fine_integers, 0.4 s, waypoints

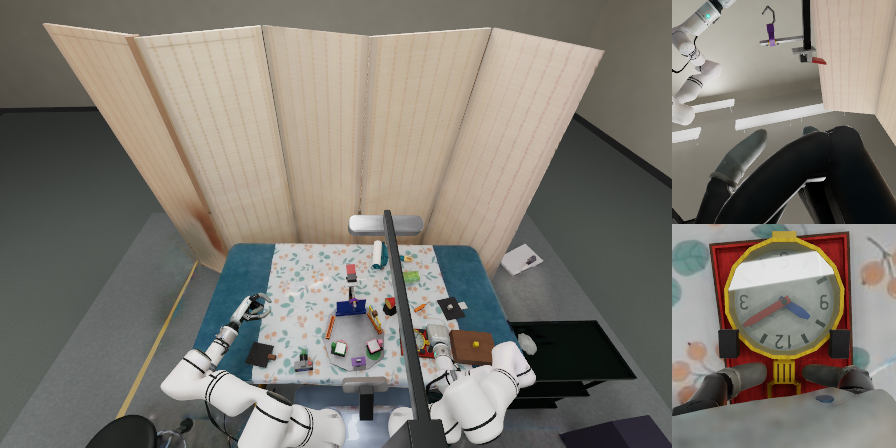R 328 -315 24, 3 17 -99, 98 -19 0, 31, tips 1 94 117, -11 124 144, -15 84 77, -31 79 71, -50 84 67. L 397 331 245, 13 -97 21, 98 15 10, 29, tips 25 95 121, 49 120 140, 39 79 81, 55 75 68, 71 79 61. Camera -112 74 1216, 70 -1 -72, -2 -100 -1
32767,-31509,2441,-23335,-19241,-1971,3110,123,9419,11700,-1090,12427,14391,-1464,8365,7750,-3133,7877,7109,-4987,8394,6684,39683,33122,24451,10142,10372,-11121,2856,2521,9519,12096,4916,11961,13969,3873,7936,8055,5474,7466,6805,7063,7880,6145

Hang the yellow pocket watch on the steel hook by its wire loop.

32736,-31337,2325,-23297,-19213,-2017,3251,127,9431,11677,-1091,12370,14376,-1464,8365,7750,-3132,7878,7105,-4987,8394,6684,39695,33123,24443,10135,10372,-11120,3447,2495,9553,12037,4916,11953,13966,3873,7936,8054,5474,7466,6805,7063,7880,6145
